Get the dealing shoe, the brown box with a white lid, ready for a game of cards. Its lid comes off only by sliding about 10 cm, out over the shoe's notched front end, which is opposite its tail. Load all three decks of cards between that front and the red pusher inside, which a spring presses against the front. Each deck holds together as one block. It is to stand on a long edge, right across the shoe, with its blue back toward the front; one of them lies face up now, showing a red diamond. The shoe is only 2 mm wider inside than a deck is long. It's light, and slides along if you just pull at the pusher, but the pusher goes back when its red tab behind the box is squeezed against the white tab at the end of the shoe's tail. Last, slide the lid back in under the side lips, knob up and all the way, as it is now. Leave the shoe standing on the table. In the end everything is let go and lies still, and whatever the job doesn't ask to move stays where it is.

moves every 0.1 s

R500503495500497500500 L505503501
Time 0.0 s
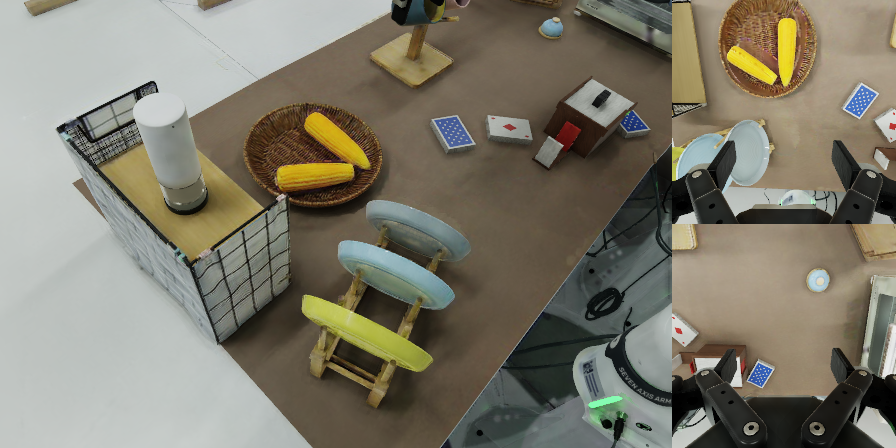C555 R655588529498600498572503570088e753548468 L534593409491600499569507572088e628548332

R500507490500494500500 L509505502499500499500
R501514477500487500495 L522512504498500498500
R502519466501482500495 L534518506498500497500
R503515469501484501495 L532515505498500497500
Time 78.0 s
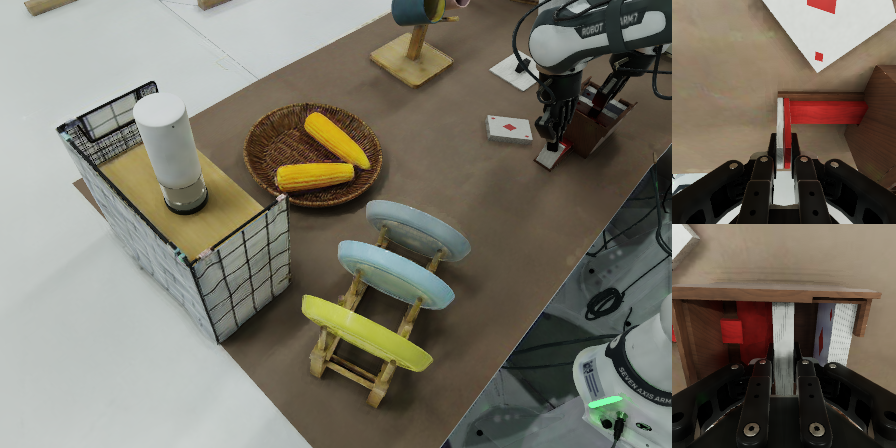C555 R657668454500600499569501572018e761545448 L626668425529592473570499571014e638549342

R498500506 L502504498
R498500506 L502504498
R498500506 L502504498
R498500506 L502504498
R498500506 L502504498
R499500506 L502504498
R499500506 L502504498
R499500506501502501514 L502504498
R499500506501502501510 L502504498
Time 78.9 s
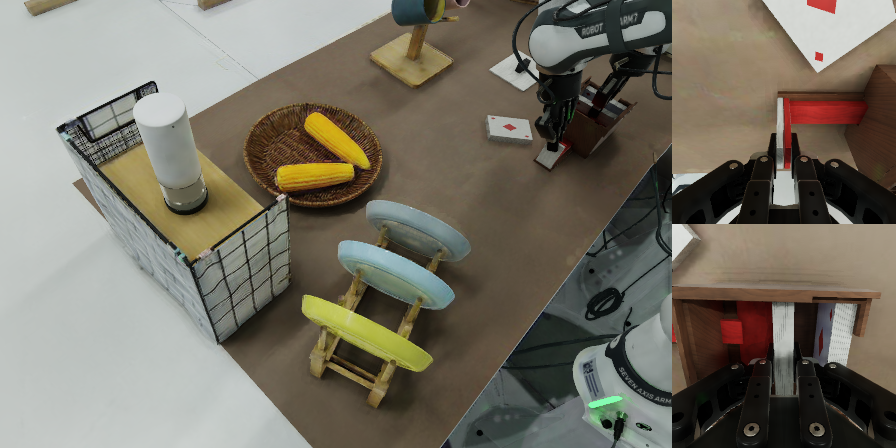C555 R657668454499600499569501572021e761545448 L626668425529592473570499571014e638549342

R499500506501502501510 L502504498
R500500504 L502504498
R502494499499501500500 L502504498
R501488496 L502504498
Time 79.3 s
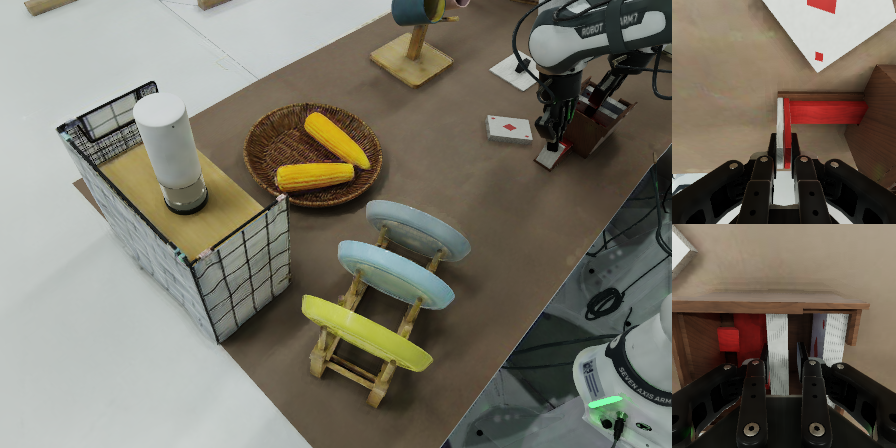C555 R656668457498600500570501571028e762545448 L626668425529592473570499571014e638549342

R501479496497500501500 L502504498
R501471496496500502500 L502504498
R502462495495500503500 L505504502498499500514
R503457494494499503500 L509504505
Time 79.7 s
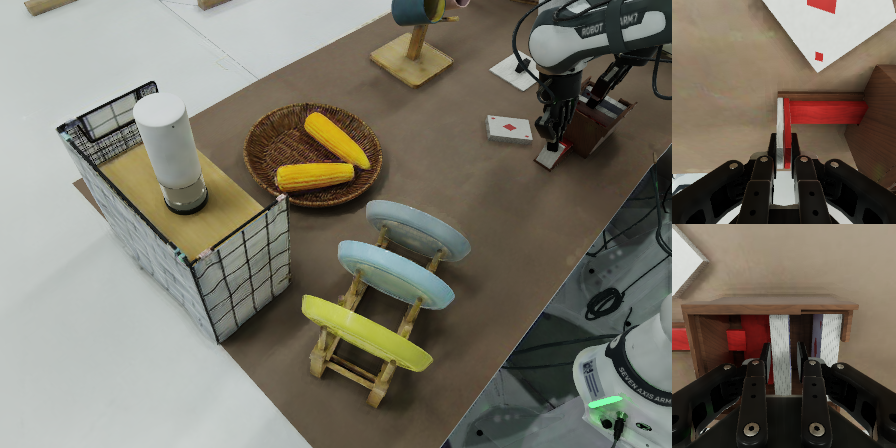C555 R655663457494600500572505570028e765544446 L626668425529592473570498571019e638549342

R500454491490499506500 L513504509498499500513
R497453487486499510500 L514504513
R494458485482498513505 L510502513498498501515
R492463483481498515505 L509502513498498501515
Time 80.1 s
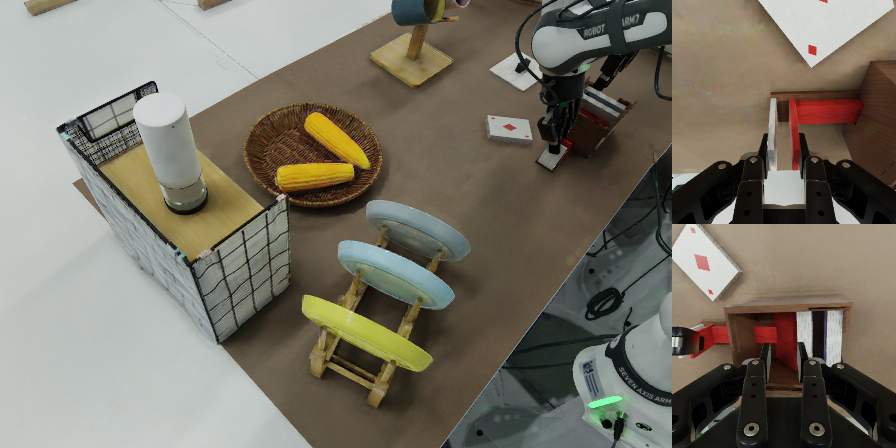C555 R652651456482598489572520566030e773544443 L629669425530592473571498571035e639549342

R492468483481498517508 L508502513498498501537
R489471483481498518500 L503500510498498501524
R488472483482498519505 L501493510498497501522
R487471484482499520500 L499484511499496501508
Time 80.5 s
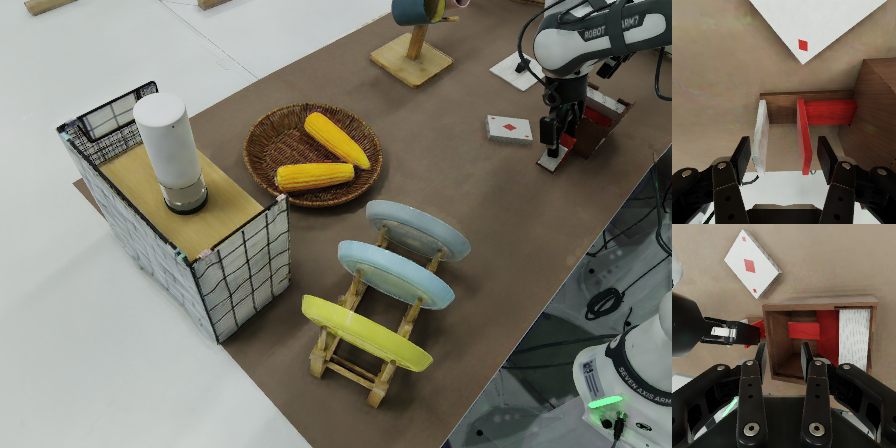C555 R648643454466590473567544560037e778544444 L630670426530591472571499571065e639550343

R486471484482499520505 L498471511499495501500
R486470484482499521500 L498460509499494501500
R485469484482499521506 L498451506499493501500
R485469484483499521500 L497445504499493501500
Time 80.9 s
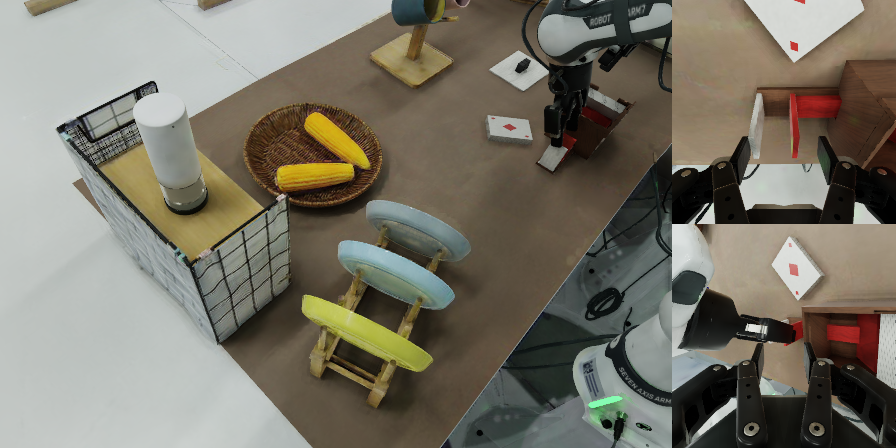C555 R643636451450576459558565548042e781544445 L630664429530592474568499573066e639549342

R485469485483500520506 L486453510499487501505
R485470485484500520500 L474463518499481501505
R490477488489499515500 L465481524499477501511
R495484489493498510500 L461495528498476501507
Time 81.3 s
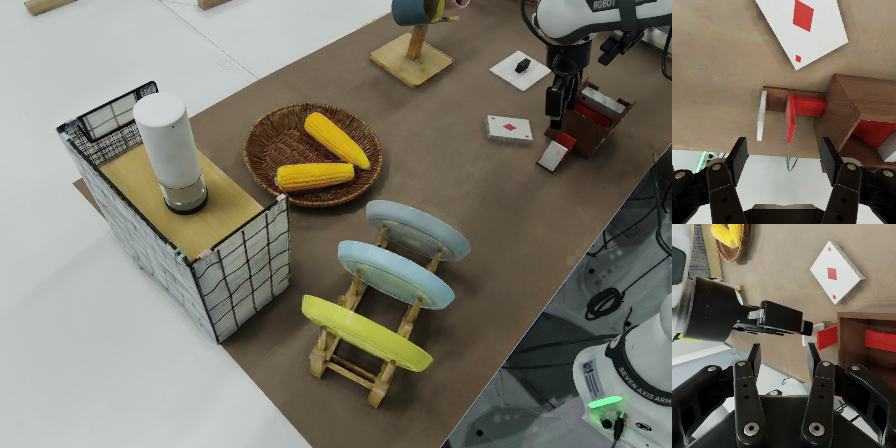C555 R639630450438562451549579538047e781544447 L624656432532593480555499583074e638549340

R498488490496497506500 L465503528498479501506
R499489489497497505500 L465509533499480501506
R499490489497497505500 L464511536499479502506
R499490490497497505500 L467509534500481502506
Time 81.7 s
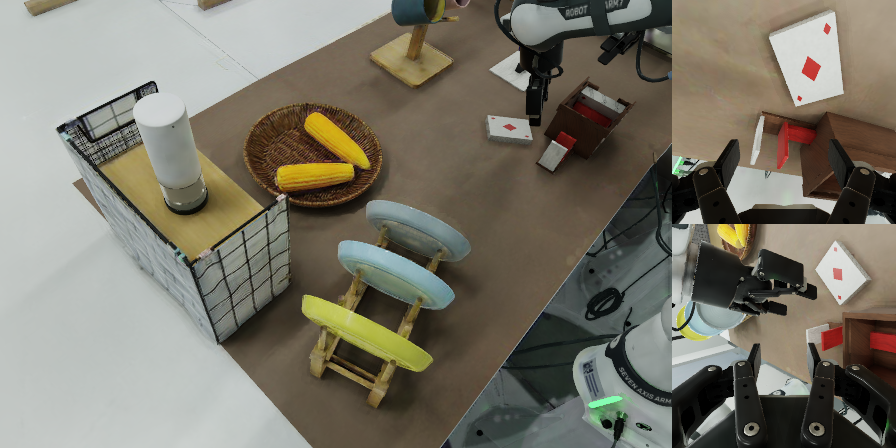C555 R638629449437560450546580537047e782544447 L615659439534593486538500592083e635551345

R500492492497497504500 L467509533500481502505
R501494495498498502500 L470509531500482501505
R501497497 L473508528500483501505
R501499498 L476507525500485501500
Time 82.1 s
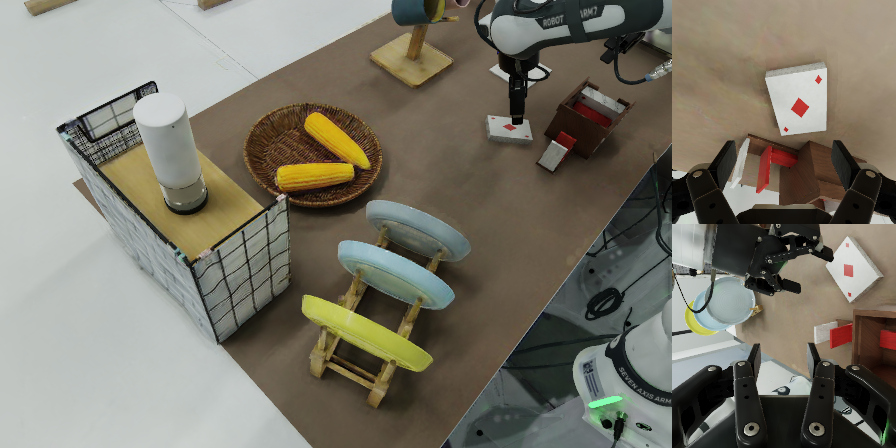C555 R638627448436557448544582536047e782544448 L608664445535593492523500597088e632553350

L482502519500489501500
L487502515500491501500
L491503512500492501500
L492504510500493501500
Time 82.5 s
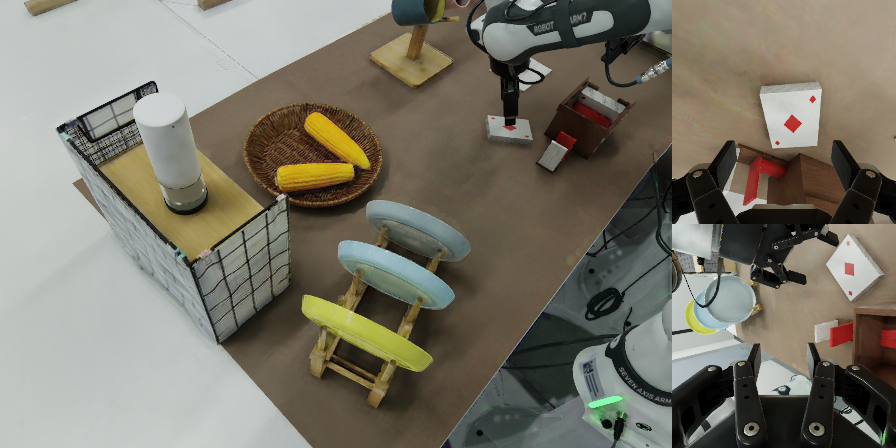C555 R639627447436557448544582536047e783544448 L605667448534594494517500599088e631555352

L493504509500493501500
L494505507500494500500
L494505506500494500500
L495505505500494501500
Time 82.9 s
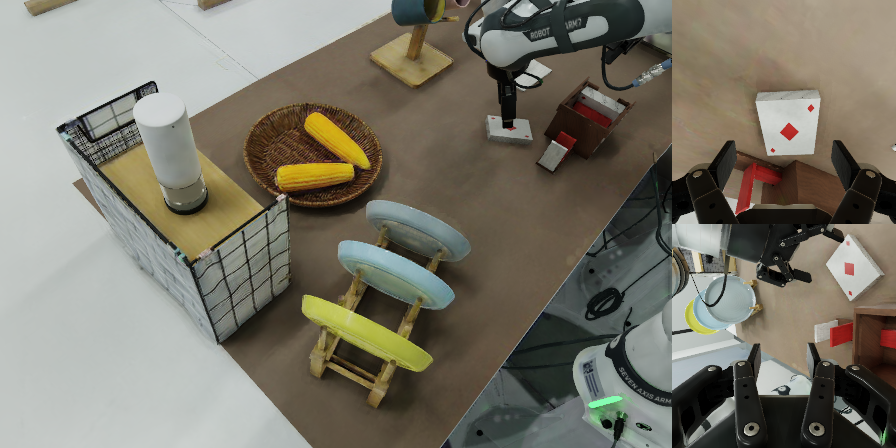C555 R639627447436557448544582536047e783544448 L605670448535594495513500599088e630556354

L494502505500494501500
L495499505500495501500
L496497505500496500500
L496495505501497500500
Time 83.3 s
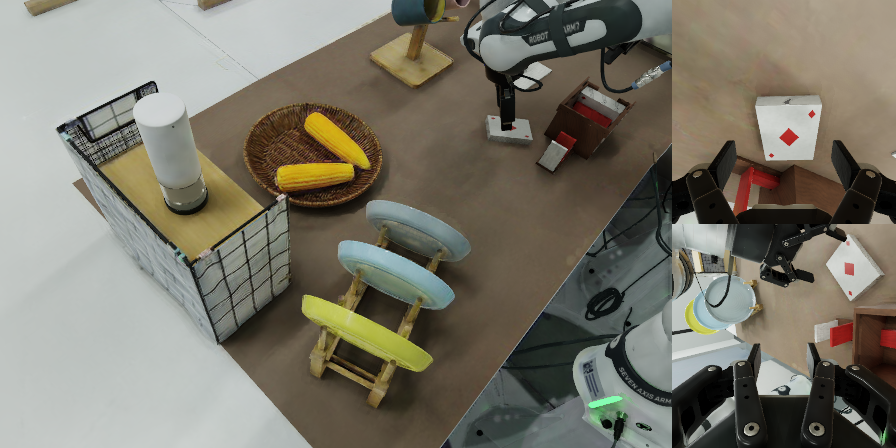C555 R639627447436557448544582536047e783544448 L605671449534594496511500599088e630556354

L496495505
L495495504
L496496503
L496496503
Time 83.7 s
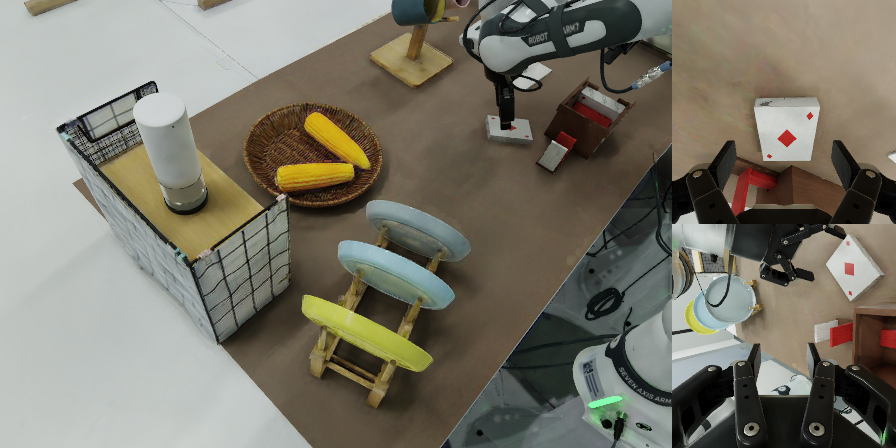C555 R639627447436557448544582536047e783544448 L604671449534594497509500600088e630556354

L498496503
L499496502
L501498501
L501499500
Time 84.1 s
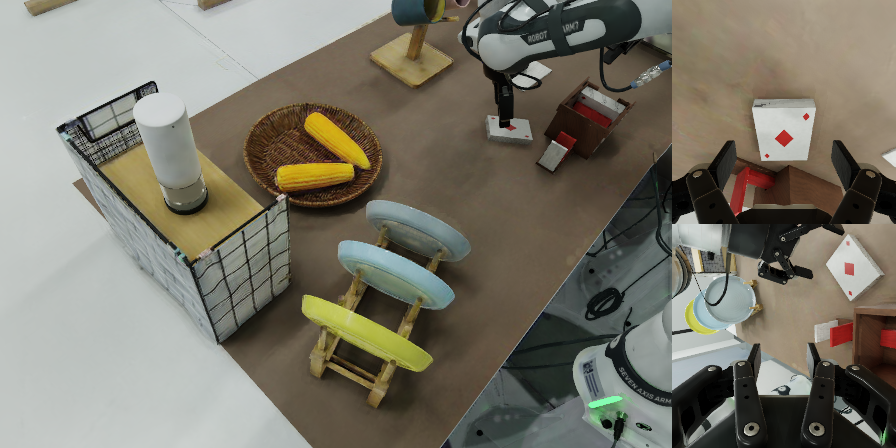C555 R639627447436557448544582536047e783544448 L603670450534594498508499600088e630556354

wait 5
L501506499
L501513498
L501523498
L500533498
L499535500
L499533501
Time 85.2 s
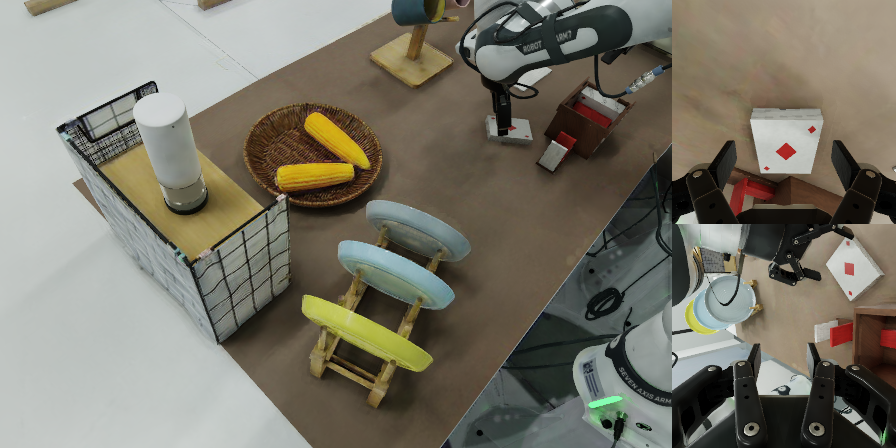C555 R639627447436557448544582536047e783544448 L604677449535594496507501600088e629557357

L498523501
L498514501
L497508501502502501500
L497505501502502501500
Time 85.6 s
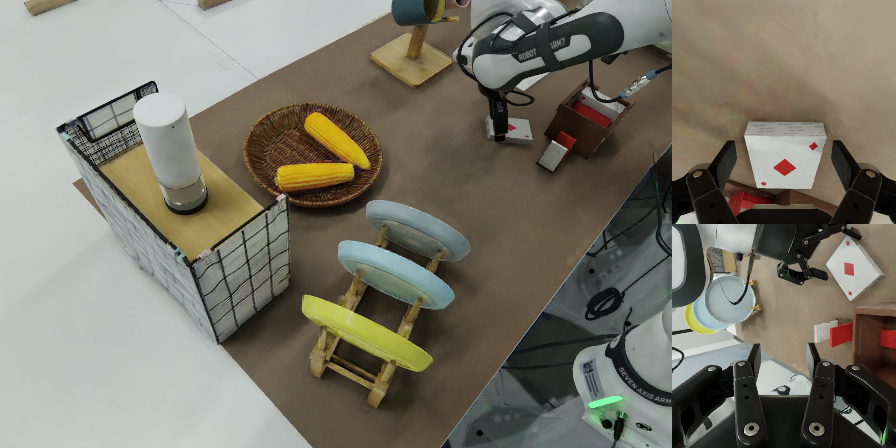C555 R639627447436557448544582536047e783544448 L604681450535594496507501600088e628559358

L498504500502502501460
L499504499501502500460
L500503499501501500460
L500502499500500500460
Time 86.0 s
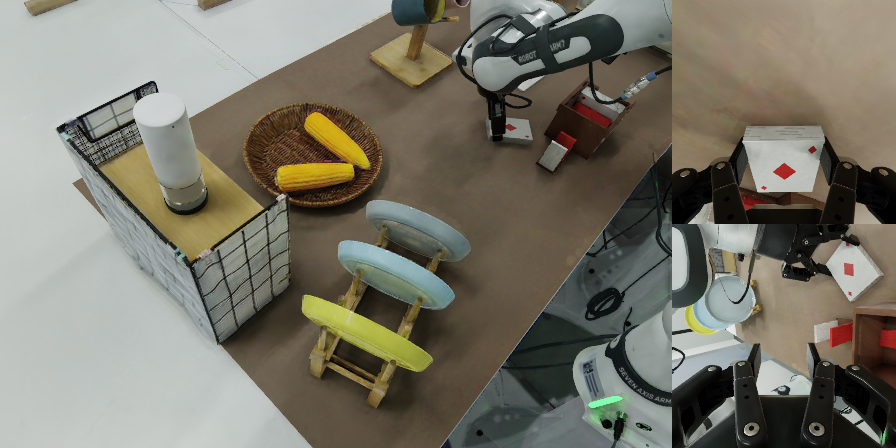C555 R639627447436557448544582536047e783544448 L604681450534594497509500600067e628559358

L500502499500500500460
L500502499500500500460
L500496499500501500460
L500490499501502500490
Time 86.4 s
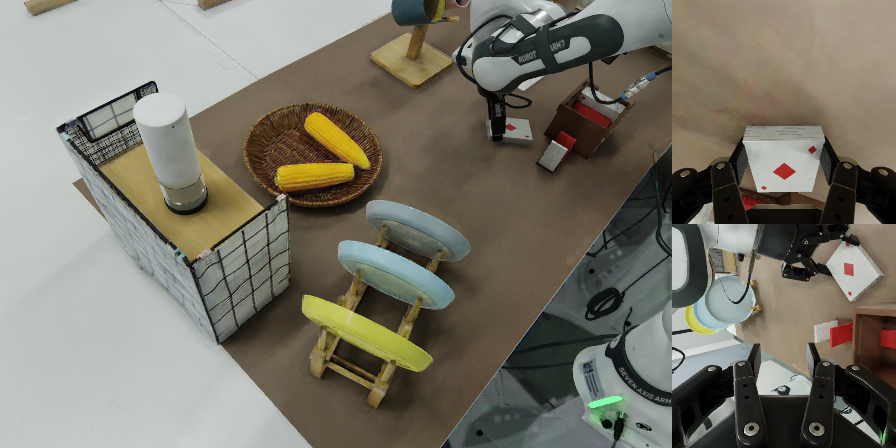C555 R639627447436557448544582536047e783544448 L604681450534594497509500600067e628559358

L501475499503505499490
L502460498505507498490
L502460498504506497490
L508452494506509495490
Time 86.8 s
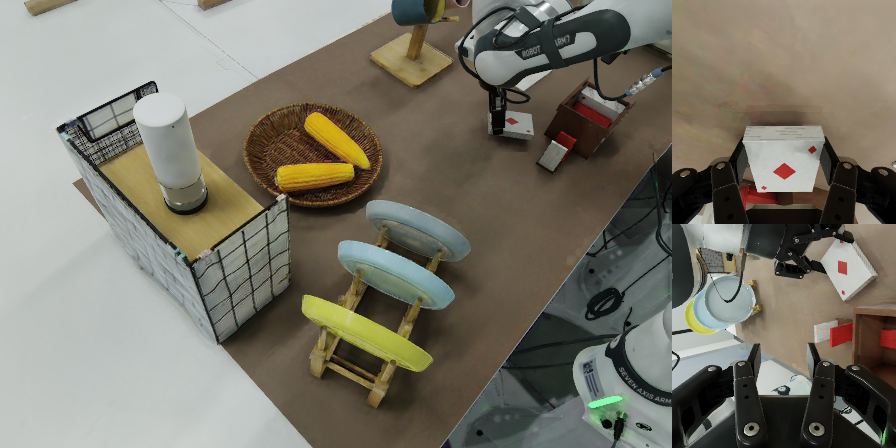C555 R639627447436557448544582536047e783544448 L603676451535594500515494599067e629557356

L513447492508512494490
L513454491506511494490
L516455489508513493490
L518456487509516492490
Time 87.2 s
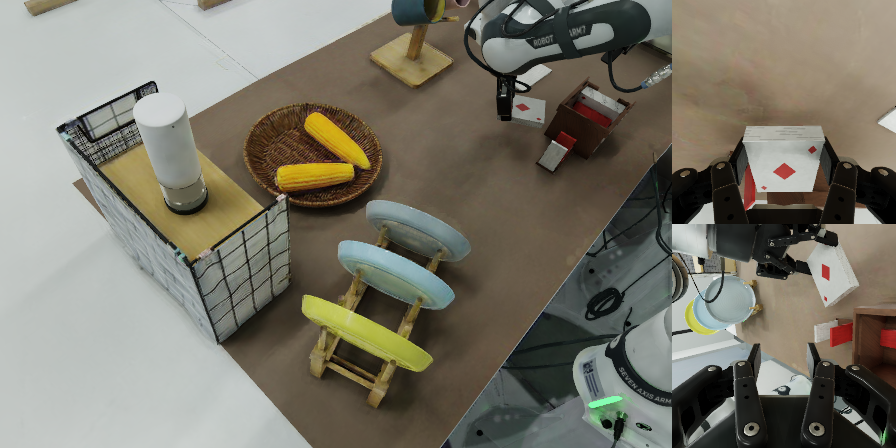C555 R639627447436557448544582536047e783544448 L605665450539592504526484595067e630554350

L520459486511518491490
L521461485512520491490
L521464484512520491490
L522466484512520491490
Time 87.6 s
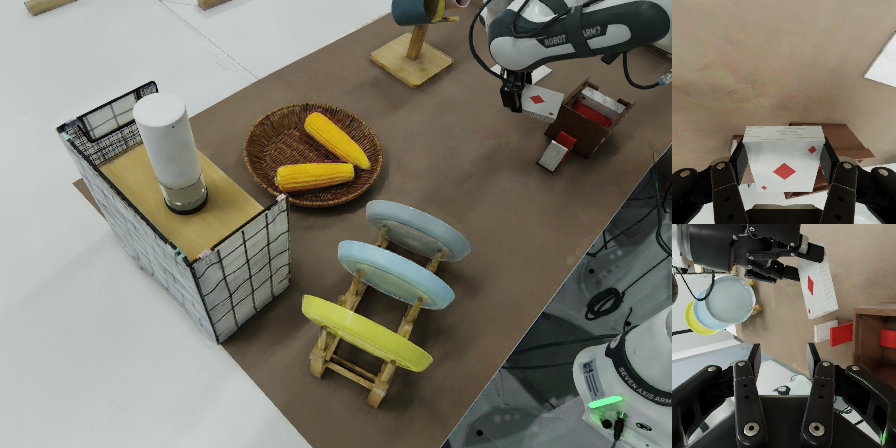C555 R639627447436557448544582536047e783544448 L610657449547588508542470586067e631551345

L522468484513521491490
L522468485513521491490
R496503498 L521469485513520491490
R493506495 L520470486512519492490
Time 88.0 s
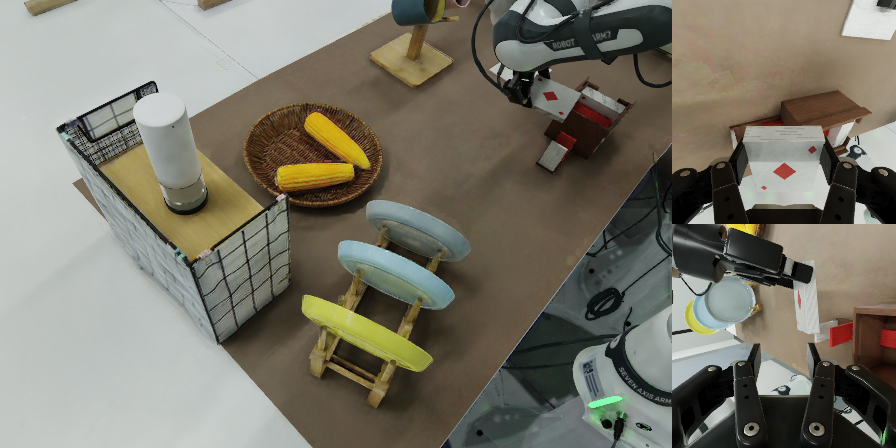C555 R639627447437557448544582536047e782544448 L615651446555583510555455570067e632550342

R492506495 L517474487509515493490
R490507494 L515477489506512494490
R488506494 L513479490504509495490
R488506494 L511481491503508496490
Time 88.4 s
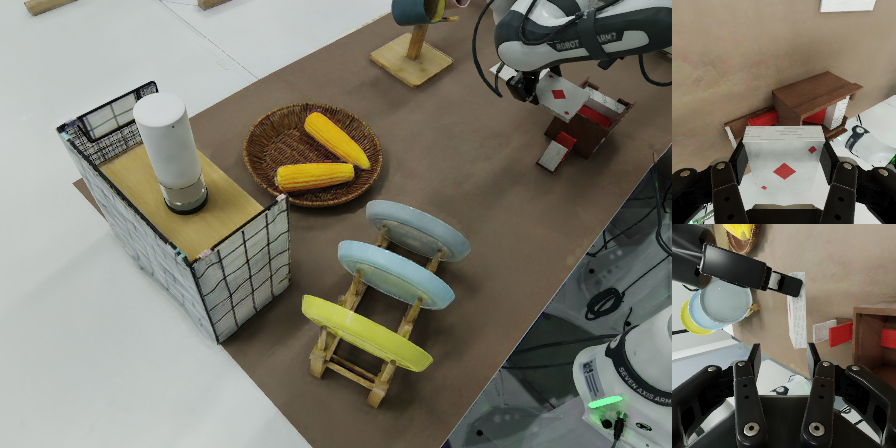C555 R637630445437558448545581537047e780544448 L617648445559580510561448559067e633550341

R488505494 L510481491503507496490
R488505494 L510481491503506496490
R488505493 L510481491502506495490
R489505494 L509482491502505496490
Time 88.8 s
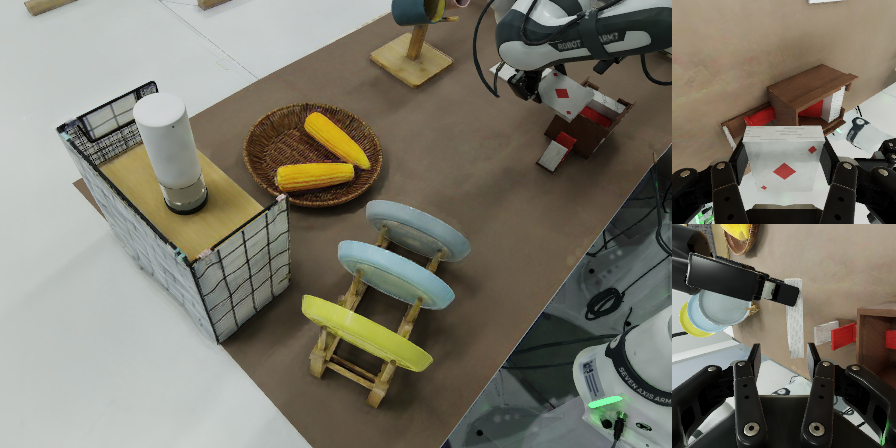C555 R635631444438558448546581536047e778544448 L619646444561579510563444554067e633549340

R491503495501499503500 L508484492501504496490
R493502497501499503500 L507485493500503497490
R494500499501499503500 L507486493499502497490
R495500499501499503500 L506486493498502497490
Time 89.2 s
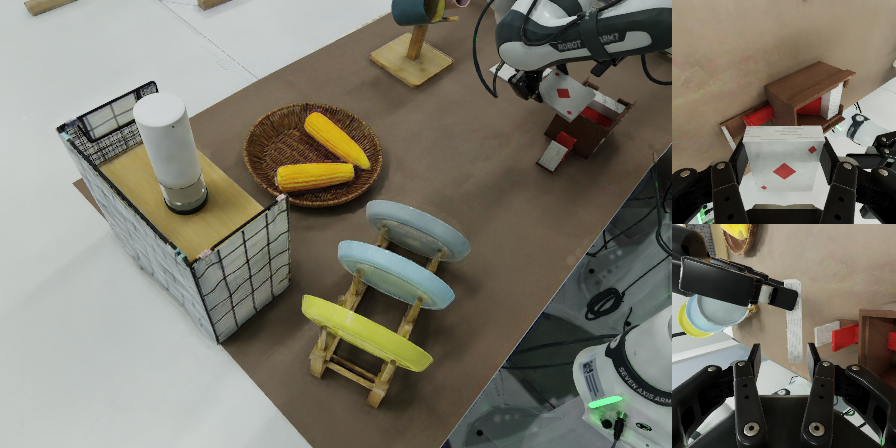C555 R634632443438558448546581536047e776544449 L619646444562578509564443552067e633549340

R495499499501499503500 L506486493498501497490
R496500499 L504487495
R498500500 L502490498
L500494500
